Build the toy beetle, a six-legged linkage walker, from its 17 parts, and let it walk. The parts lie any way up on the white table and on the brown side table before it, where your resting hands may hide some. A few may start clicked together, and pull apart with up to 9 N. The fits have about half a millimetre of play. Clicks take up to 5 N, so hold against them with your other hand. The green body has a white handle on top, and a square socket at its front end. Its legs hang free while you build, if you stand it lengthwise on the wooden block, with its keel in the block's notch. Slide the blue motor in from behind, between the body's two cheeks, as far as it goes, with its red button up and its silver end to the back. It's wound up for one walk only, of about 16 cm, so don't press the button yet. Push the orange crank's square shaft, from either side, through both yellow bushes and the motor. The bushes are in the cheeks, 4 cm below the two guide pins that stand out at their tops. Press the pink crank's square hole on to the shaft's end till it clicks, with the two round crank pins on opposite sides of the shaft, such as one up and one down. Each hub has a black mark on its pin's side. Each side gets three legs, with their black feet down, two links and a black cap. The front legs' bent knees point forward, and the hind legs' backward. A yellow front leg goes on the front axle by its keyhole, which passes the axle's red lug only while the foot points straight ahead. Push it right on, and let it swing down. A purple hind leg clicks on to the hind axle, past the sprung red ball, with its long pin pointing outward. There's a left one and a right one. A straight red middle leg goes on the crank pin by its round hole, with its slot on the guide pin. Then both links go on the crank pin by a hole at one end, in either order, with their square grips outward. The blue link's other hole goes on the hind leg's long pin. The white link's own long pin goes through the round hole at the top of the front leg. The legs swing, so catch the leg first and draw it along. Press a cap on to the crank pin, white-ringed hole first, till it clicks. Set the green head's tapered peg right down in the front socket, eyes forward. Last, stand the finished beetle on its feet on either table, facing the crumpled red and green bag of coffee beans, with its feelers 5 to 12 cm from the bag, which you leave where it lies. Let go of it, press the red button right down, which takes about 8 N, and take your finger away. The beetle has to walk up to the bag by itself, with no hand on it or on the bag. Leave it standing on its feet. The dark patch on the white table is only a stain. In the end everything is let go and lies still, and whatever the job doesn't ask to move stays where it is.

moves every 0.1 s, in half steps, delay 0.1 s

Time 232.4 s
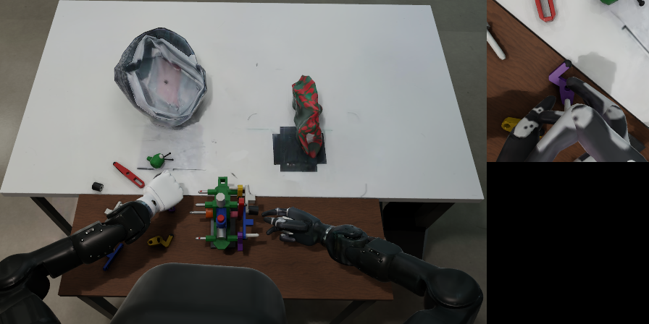C561 R513752350416461538499571570024e598711293 L450764369502600502578497563032e390720303

L497506498
L497506498
L497504498
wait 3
L498516499
L498526499
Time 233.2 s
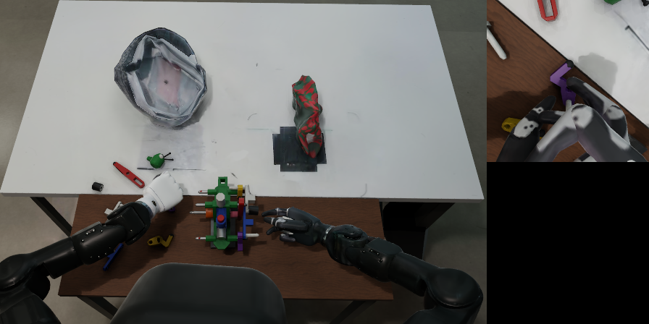C561 R513752350416461538499571570024e598711293 L450765369501600502577498563032e390721302

L501528498
L501522498
L502518501
L502518501e508524489
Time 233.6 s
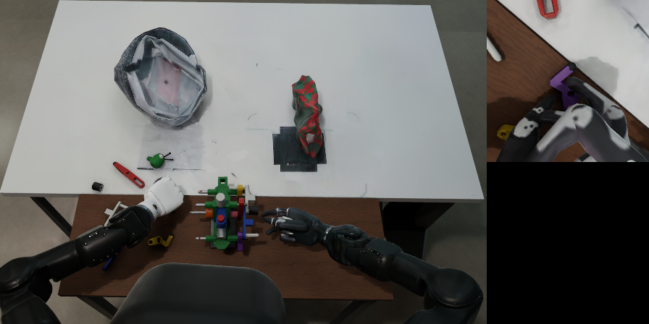C561 R513752350416461538499571570024e598711293 L450770368501600502577498563032e391723301

L502516501e508526489
L504518498
L501516498
L503512500
